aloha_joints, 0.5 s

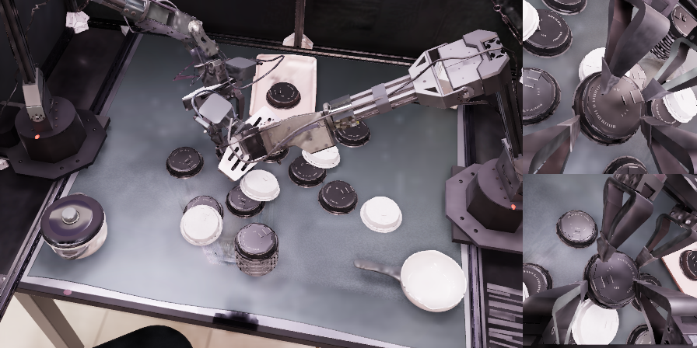R joints 15 27 -1 -45 54 60, -6 61 98, 48 42 -77, 86 -42 30, 54. L joints 24 4 33 -49 49 72, 30 85 98, -49 -42 -77, -86 40 33, 54. Camera -718 -121 982, 59 11 -80, 18 -98 0
[0.420, 0.078, 0.580, -0.861, 0.858, 1.250, 1.00, 0.254, 0.466, -0.014, -0.794, 0.946, 1.041, 1.00]

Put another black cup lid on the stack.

[-0.014, 0.050, 0.504, -0.801, 0.596, 0.756, 1.00, 0.500, 0.363, 0.030, -0.785, 1.092, 1.130, 1.00]
